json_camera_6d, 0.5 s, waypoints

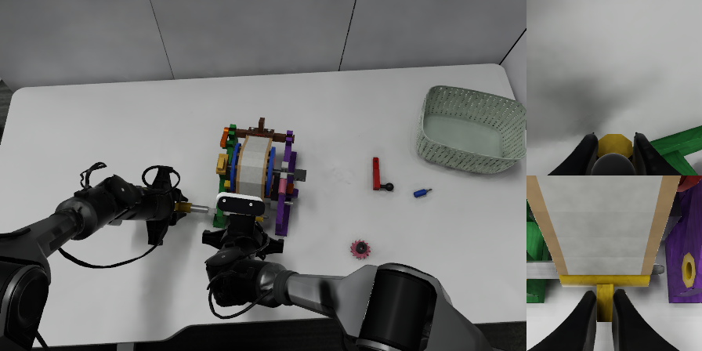R -29 101 846, 10 -21 97, 99 12 -7, 9. L -166 62 870, 32 11 94, 12 -99 7, 20. Camera 861, -2 -43 -90
{"right": {"position": [-0.029, 0.101, 0.846], "rotation": [0.098, -0.970, -0.221, 0.991, 0.116, -0.072], "gripper": 0.009}, "left": {"position": [-0.166, 0.062, 0.870], "rotation": [-0.939, -0.088, 0.332, 0.119, -0.990, 0.074], "gripper": 0.020}}

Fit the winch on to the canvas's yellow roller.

{"right": {"position": [-0.030, 0.100, 0.846], "rotation": [0.099, -0.970, -0.222, 0.990, 0.117, -0.072], "gripper": 0.000}, "left": {"position": [-0.159, 0.062, 0.871], "rotation": [-0.938, -0.097, 0.332, 0.127, -0.989, 0.071], "gripper": 0.000}}
